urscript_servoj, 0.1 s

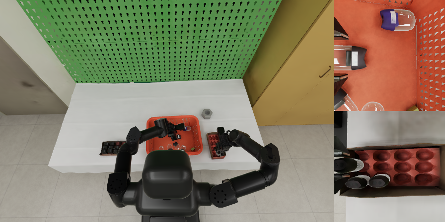R joints -102 -73 130 -102 -133 53 -40, 341 -384 122, 0 -3 -100, 5 -100 3, 24. L joints -69 7 -102 -59 41 37 -36, 502 -58 35, 3 -38 -93, -100 -5 -1, 52. Camera -89 -21 1403, 53 3 -85, 1 -100 -2
servoj([-1.7812, -1.2679, 2.2630, -1.7856, -2.3184, 0.9198, -0.6979]) # right
rq_move(198) # right
servoj([-1.2029, 0.1240, -1.7730, -1.0284, 0.7172, 0.6467, -0.6229]) # left
rq_move(128) # left

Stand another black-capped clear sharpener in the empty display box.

servoj([-1.7660, -1.2608, 2.2664, -1.7726, -2.2984, 0.9081, -0.6756]) # right
rq_move(255) # right
servoj([-1.1874, 0.1024, -1.7756, -0.9893, 0.7089, 0.6292, -0.6272]) # left
rq_move(124) # left
